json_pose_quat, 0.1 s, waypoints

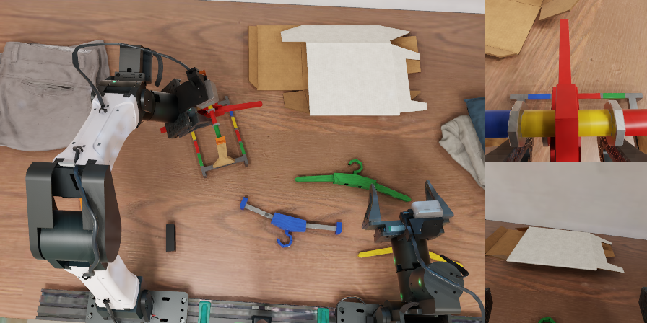R 237 -229 196, 99 9 -7, 10 -99 9, 94. L 397 138 119, 23 -69 -68, -95 -33 1, 42. Camera 48 39 921, 29 2 -96, 6 -100 0
{"right": {"position": [0.237, -0.229, 0.196], "rotation": [0.000, 0.729, 0.067, 0.681], "gripper": 0.094}, "left": {"position": [0.397, 0.138, 0.119], "rotation": [0.235, 0.748, -0.531, 0.322], "gripper": 0.042}}

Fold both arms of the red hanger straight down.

{"left": {"rotation": [0.236, 0.749, -0.529, 0.322], "gripper": 0.038}}
